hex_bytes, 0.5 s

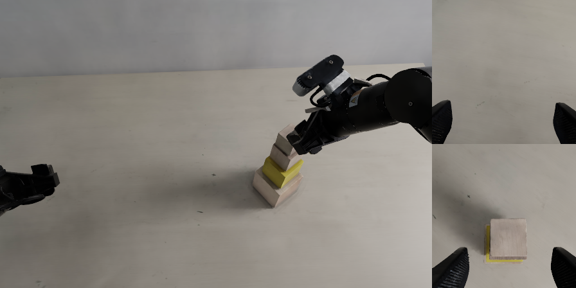R 164 451 316, -32 87 38, 77 0 64, 69. L -355 508 247, -16 71 68, 97 0 24, 86. Camera 726, 0 85 53, 100 0 0

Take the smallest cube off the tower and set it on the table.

80380080C8008008004D4800800800800800800245
